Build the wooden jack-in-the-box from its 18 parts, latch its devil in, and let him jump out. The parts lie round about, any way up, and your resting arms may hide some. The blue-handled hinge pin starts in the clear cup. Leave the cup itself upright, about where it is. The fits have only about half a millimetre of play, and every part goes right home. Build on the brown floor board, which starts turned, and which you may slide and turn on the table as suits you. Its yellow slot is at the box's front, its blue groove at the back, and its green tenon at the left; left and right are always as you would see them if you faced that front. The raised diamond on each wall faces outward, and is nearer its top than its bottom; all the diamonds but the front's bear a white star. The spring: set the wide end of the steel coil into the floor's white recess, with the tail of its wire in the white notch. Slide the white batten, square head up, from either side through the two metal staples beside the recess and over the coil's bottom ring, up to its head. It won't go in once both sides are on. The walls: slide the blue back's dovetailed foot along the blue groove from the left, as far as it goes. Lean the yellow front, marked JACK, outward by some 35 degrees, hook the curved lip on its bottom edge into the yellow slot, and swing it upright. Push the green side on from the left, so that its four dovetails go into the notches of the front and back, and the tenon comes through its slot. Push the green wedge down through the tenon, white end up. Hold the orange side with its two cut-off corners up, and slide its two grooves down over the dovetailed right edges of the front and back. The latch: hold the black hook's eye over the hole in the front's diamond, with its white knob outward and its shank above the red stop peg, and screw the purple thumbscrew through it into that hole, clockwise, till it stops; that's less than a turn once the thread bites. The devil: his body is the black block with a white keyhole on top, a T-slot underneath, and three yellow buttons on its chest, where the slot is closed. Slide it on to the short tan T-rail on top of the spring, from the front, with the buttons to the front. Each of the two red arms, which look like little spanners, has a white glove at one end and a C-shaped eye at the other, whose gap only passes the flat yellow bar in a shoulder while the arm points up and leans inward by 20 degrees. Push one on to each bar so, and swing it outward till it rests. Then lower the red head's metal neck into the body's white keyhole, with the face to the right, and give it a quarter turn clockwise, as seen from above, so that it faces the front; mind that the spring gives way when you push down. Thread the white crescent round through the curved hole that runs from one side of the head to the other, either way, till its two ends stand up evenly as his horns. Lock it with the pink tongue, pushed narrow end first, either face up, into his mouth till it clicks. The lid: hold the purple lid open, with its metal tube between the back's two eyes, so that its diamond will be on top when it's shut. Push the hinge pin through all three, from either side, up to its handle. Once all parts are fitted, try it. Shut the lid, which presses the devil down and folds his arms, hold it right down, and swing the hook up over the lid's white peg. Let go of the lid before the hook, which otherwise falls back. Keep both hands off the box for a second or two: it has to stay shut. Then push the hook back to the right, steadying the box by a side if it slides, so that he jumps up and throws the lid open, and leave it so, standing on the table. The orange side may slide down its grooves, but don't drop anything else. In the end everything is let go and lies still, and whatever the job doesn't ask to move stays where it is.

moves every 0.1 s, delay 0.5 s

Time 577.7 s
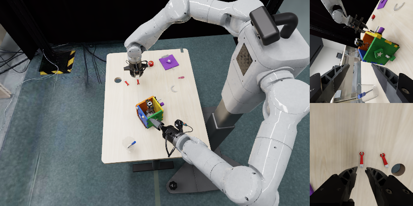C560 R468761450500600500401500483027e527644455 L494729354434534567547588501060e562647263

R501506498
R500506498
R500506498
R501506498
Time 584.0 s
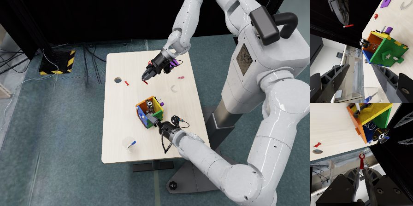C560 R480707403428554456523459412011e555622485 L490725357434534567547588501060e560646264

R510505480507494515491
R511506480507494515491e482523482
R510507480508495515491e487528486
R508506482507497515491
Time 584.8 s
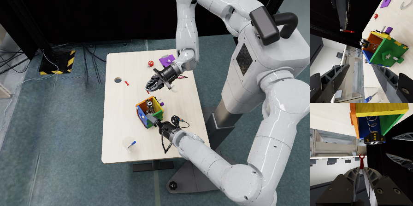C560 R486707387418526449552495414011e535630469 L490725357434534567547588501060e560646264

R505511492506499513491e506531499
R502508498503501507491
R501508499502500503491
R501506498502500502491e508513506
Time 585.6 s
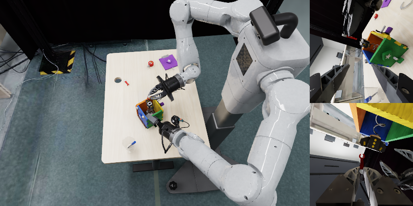C560 R489710378415502447551531420011e532650461 L490725357434534567547588501060e560646264

R500505499e509511507
R500504499e512511509
R499503504
hold
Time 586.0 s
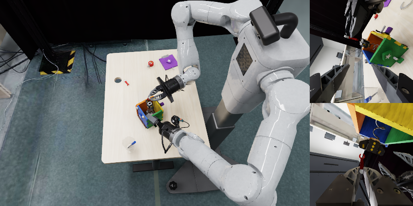C560 R489712378415501447550534420011e535654463 L490725357434534567547588501060e560646264

hold
hold
hold
hold
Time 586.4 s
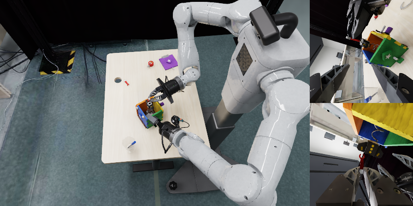C560 R489713377415500447550534421011e537656465 L490725357434534567547588501060e560646264

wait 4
R500501500499499500491
R500501501
hold
Re504504502
Re503504502
hold
R500501500
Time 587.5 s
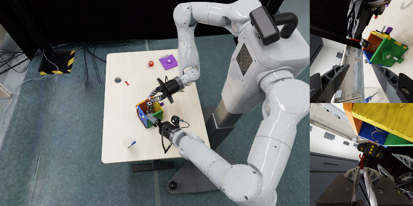C560 R489714378416500446550534421011e537657465 L490725357434534567547588501060e560646264

R500502501
R500503501
R499503501
R499503500e506507503
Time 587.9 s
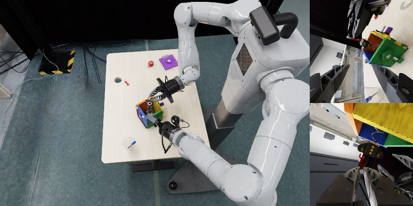C560 R489714378416500446551534421011e538657466 L490725357434534567547588501060e560646264

R500503499e507508503
R499504502
R500504502
R499504501
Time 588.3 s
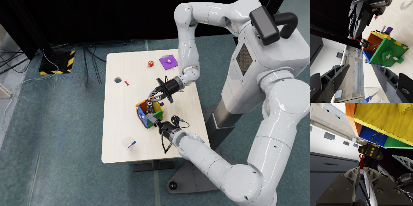C560 R489715378416500446550534421011e539658466 L490725357434534567547588501060e560646264

R499504501
R500504500
R500504500
R500504500e505507501
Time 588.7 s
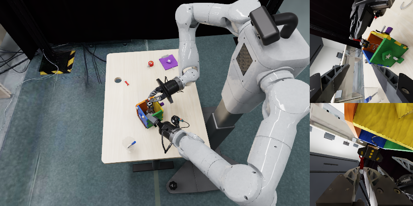C560 R489716379416500446551534421011e540659467 L490725357434534567547588501060e560646264

R500504500e505507501
R499503502
hold
hold
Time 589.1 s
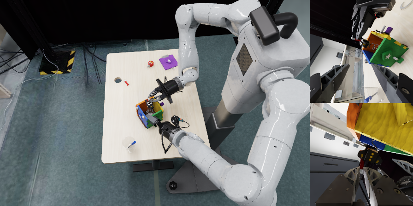C560 R489718379416500446550534421011e541660467 L490725357434534567547588501060e560646264

hold
hold
hold
hold
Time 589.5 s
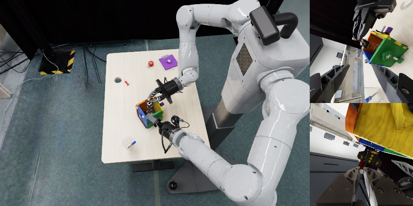C560 R489718379416500446551534421011e542661467 L490725357434534567547588501060e560646264

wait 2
R499500501493500496491
R498499503486500492491
R497498505485500491491
R497498506485500491491
R496498506485500491491
R496499506485500491491
R496498506485500491491
R496498505485500490491
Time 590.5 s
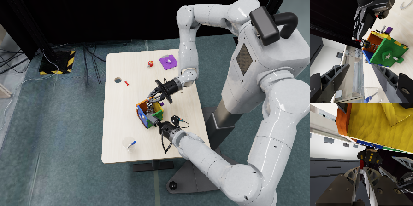C560 R488718380416499446553519417011e542662467 L490725357434534567547588501060e560646264

R497500505486500490491e510503509
R497500505485500491491e515506510
R497501508484501491491
R497502506485500491491
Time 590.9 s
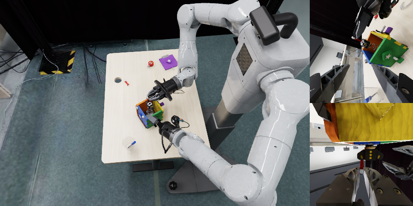C560 R487718382416499446554492416011e543661469 L490725357434534567547588501060e560646264

R497502507485501490491
R497503507485501490491
R497503505486500491491
R497503505488500492491
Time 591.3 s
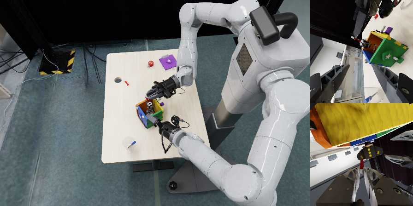C560 R485718384416499446551466421011e547662472 L490725357434534567547588501060e560646264

R498502504491500494491e517509505
R498502503491500494491e519511505
R498504505489501492491
R498503504490501494491
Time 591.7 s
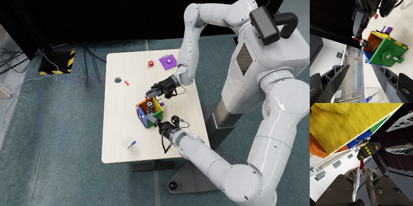C560 R484719386416499446545442432011e553666475 L490725357434534567547588501060e560646264

R499501502495500498491
hold
hold
hold
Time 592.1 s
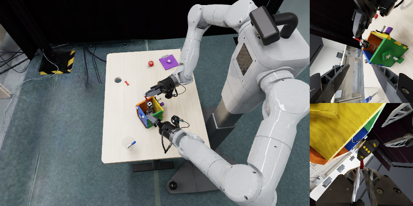C560 R483720387416499446538428442011e559669476 L490725357434534567547588501060e560646264

hold
hold
hold
R500499500500500500514
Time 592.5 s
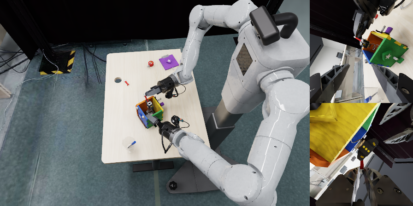C560 R483721388416499446535423447011e561670477 L490725357434534567547588501060e560646264

R500500500500500500514
R500500500500500500511
hold
hold
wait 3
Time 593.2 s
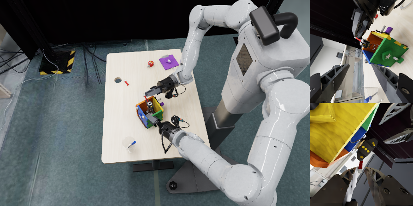C560 R483721388416499446535423447022e561670476 L490725357434534567547588501060e560646264

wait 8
R504500503
R509500506
R513498511
R516497514
R504483518e517485517
R492470521e516477520
R482458526
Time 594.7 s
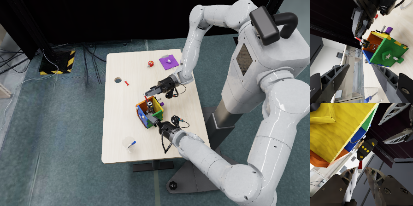C560 R484720388416499446535423447023e561669477 L490725357434534567547588501060e560646264

R481456525
R482461520
R486469516
R493484508
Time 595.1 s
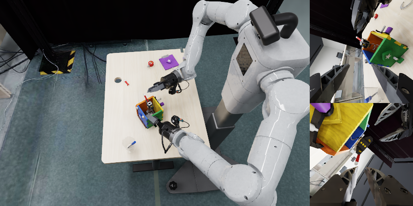C560 R487716394416499445535423447023e566665482 L490725357434534567547588501060e560646264

R497493503
hold
hold
hold
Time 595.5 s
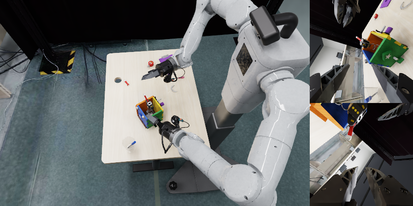C560 R480701402416499446535423447023e569654488 L490725357434534567547588501060e560646264

R498503502501501499500e499500500
R491512505502503496500e497503498
R483524509503506493500e493507495
R475534512504508490500e488511492
R471543515505510487500e484513490
R467550518507512485500e481514487
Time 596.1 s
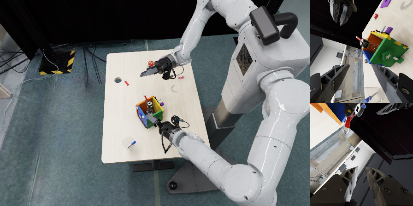C560 R479698404416499446535423447023e570652489 L490725357434534567547588501060e560646264

R467556519508513483500e478515483
R468557521509514481500e475515481
R471557522510515479500e473513478
R475552522510515479500e471511475
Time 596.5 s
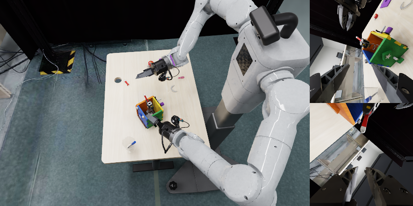C560 R471710409411512455520423440023e566655487 L490725357434534567547588501060e560646264

R479548520510514480500e470509473
R484541520511514480500e470507471
R489532518511514480500e471504470
R493523515511513480500e472501469
